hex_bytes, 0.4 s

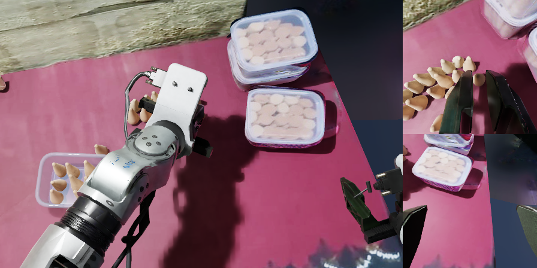R 212 603 185, -21 60 77, 96 -1 27, 82. L -11 693 313, 31 65 70, 92 -1 -40, 13. Camera 746, 0 93 37, 100 0 0

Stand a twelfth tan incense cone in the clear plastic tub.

8008008008008008000007797FB8A6800800800D42
